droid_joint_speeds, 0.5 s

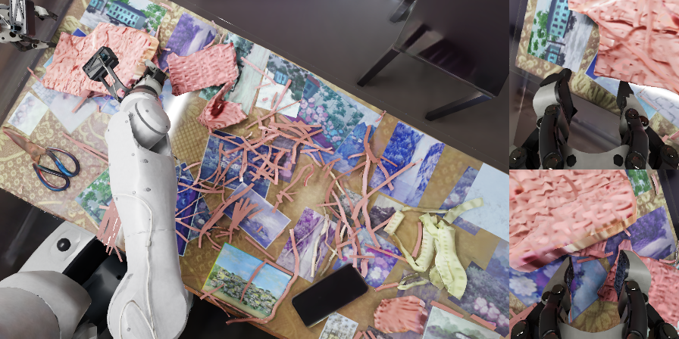R joints -24 -96 12 -40 -59 -18 29, 554 152 57, 42 53 -74, 91 -27 32, 51. L joints 56 -33 -51 -68 74 -42 0, 505 392 63, 53 -42 -73, -82 -48 -31, 50. Camera 493 -207 879, 4 3 -100, 59 -81 0

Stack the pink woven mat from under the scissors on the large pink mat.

[0.00, -0.19, -0.04, 0.36, -0.05, -0.05, -0.19, 0.57, -0.13, -0.04, 0.20, 0.19, 0.05, 0.05, 0.16, 0.58]
